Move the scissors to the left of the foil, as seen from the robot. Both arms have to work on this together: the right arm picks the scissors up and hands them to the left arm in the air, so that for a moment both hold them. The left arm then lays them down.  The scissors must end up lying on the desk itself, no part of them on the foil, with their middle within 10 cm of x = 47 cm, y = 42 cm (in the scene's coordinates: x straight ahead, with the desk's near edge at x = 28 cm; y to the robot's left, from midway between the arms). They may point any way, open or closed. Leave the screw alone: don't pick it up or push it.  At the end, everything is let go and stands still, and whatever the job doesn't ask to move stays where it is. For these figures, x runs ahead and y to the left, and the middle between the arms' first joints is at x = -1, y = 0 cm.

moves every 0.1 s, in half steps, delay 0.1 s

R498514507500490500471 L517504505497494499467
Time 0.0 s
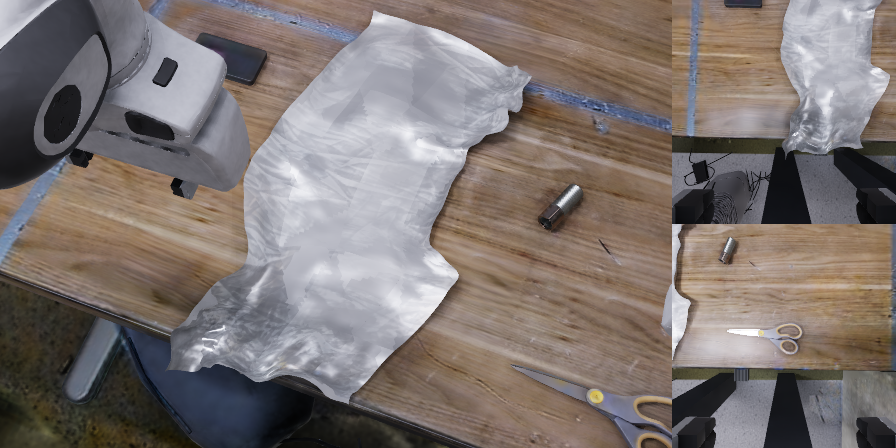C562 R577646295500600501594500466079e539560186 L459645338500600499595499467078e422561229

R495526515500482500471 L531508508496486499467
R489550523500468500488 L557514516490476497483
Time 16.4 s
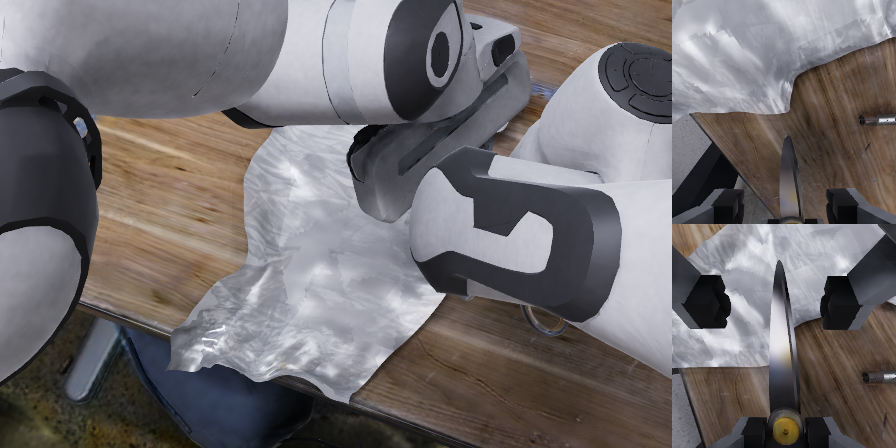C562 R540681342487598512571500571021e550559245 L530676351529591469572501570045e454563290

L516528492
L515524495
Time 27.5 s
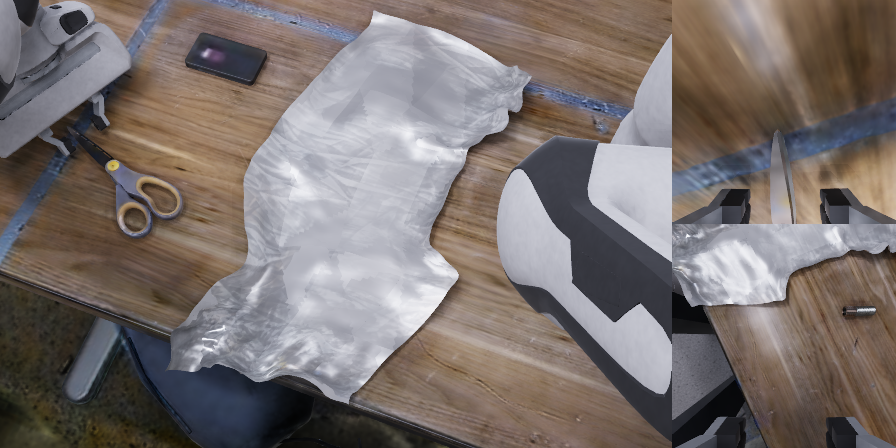C562 R556661326500600500571500570045e549554221 L423720396538585463571500570038e426595330

hold
hold
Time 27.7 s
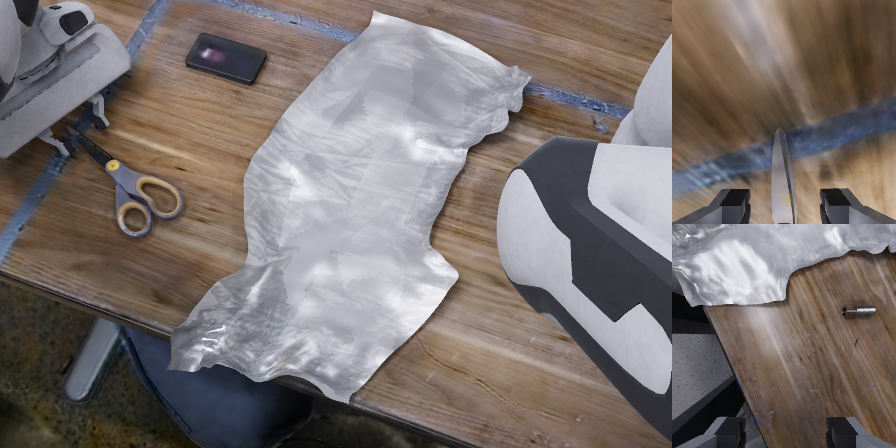C562 R556661326500600500571500570045e549554221 L423720396537585462571500570038e426594330

hold
hold
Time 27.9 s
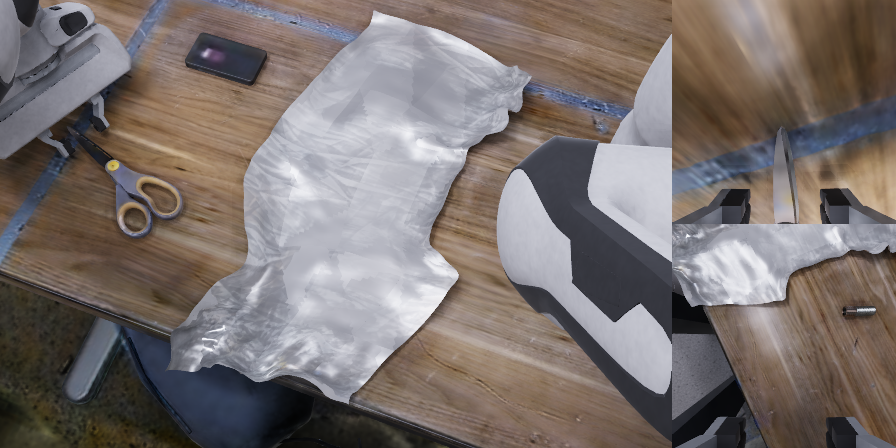C562 R556661326500600500571500570045e549554221 L423720396537585462571500570038e426594330

hold
L501472502
L501442502
L500416500
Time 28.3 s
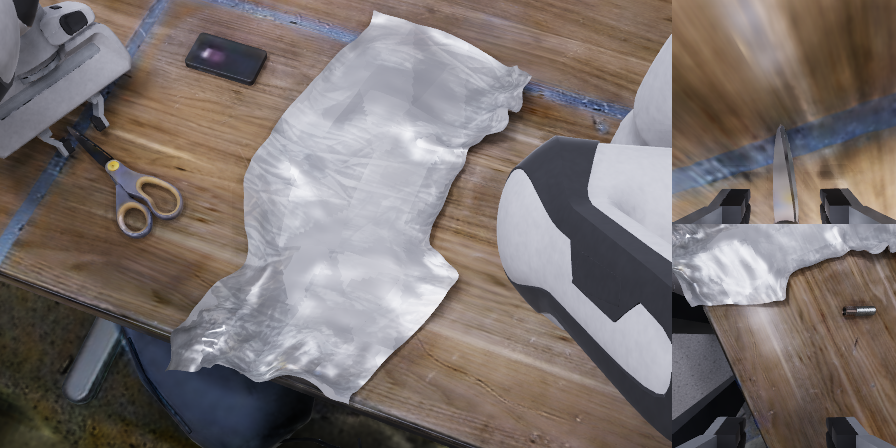C562 R556661326500600500571500570045e549554221 L423719396537585463571500570038e426593329

L501398496
L500396494
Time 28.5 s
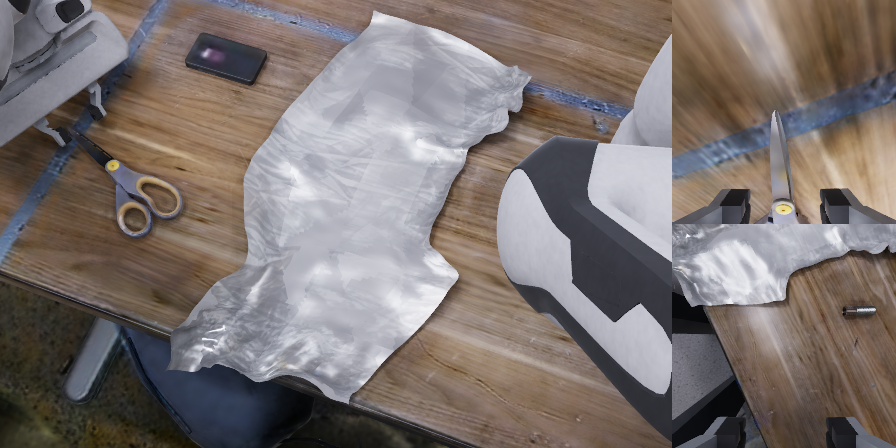C562 R556661326500600500571500570045e549554221 L423713397537585463572499569038e426590327

L499400492496496501500
L501434491494496502500
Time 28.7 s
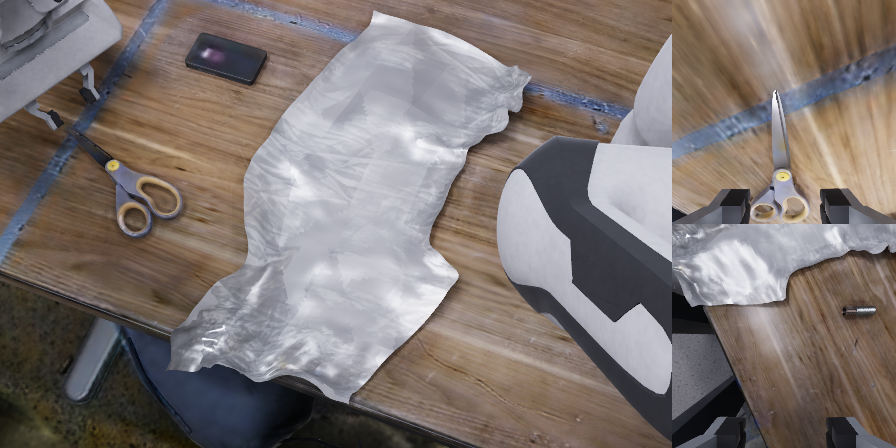C562 R556661326500600500571500570045e549554221 L423705397537585463572498569038e426586324

L501466491494496502500
L501490491494496502500
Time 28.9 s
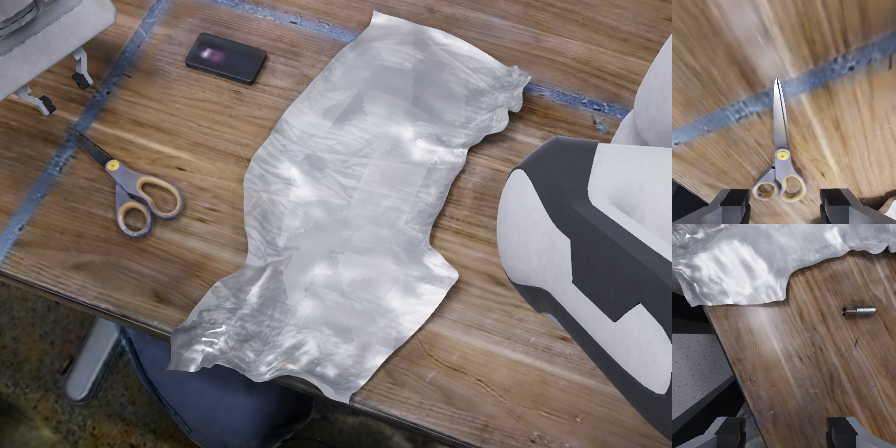C562 R556661326500600500571500570045e549554221 L423700397537586464572498569038e426583322

L502504493494496502500
L501506496494496502500
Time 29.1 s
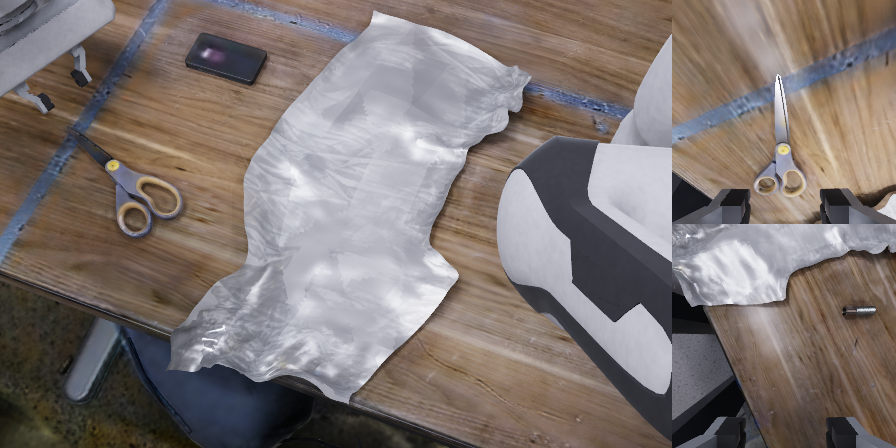C562 R556661326500600500571500570045e549554221 L423698396537586464572498569038e427582321

L499504498494496502500
hold
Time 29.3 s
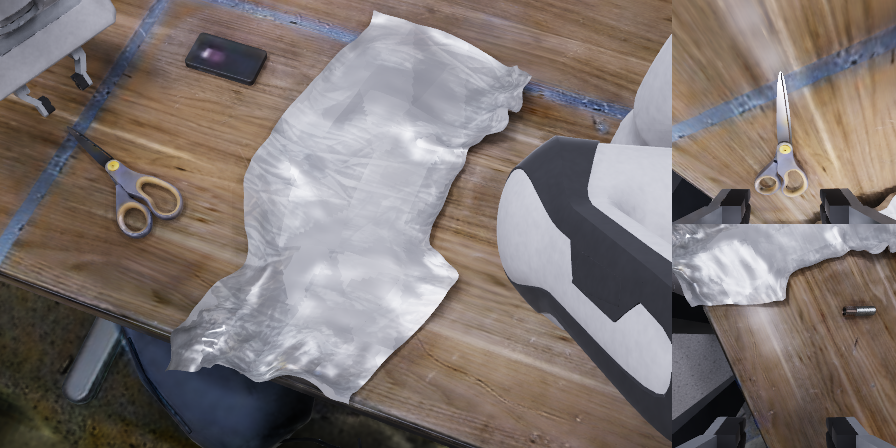C562 R556661326500600500571500570045e549554221 L423698396537585463572499570038e427582321

hold
L499502504
